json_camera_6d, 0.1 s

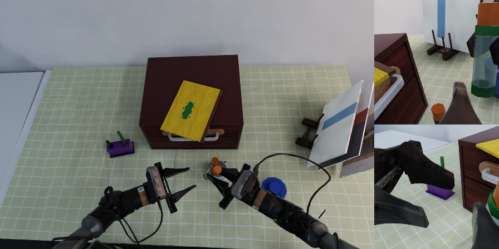R 76 140 737, -80 -39 45, 59 -67 46, 24. L 4 156 740, 93 -29 23, 35 89 -28, 45. Camera 945, -8 -48 -88
{"right": {"position": [0.076, 0.140, 0.737], "rotation": [-0.122, -0.633, -0.765, 0.588, -0.667, 0.458], "gripper": 0.024}, "left": {"position": [0.004, 0.156, 0.740], "rotation": [0.124, -0.340, -0.932, 0.352, 0.893, -0.279], "gripper": 0.045}}

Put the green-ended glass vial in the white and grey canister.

{"right": {"position": [0.082, 0.142, 0.749], "rotation": [-0.298, -0.549, -0.781, 0.634, -0.725, 0.268], "gripper": 0.000}, "left": {"position": [0.003, 0.154, 0.740], "rotation": [0.222, -0.232, -0.947, 0.455, 0.883, -0.110], "gripper": 0.046}}
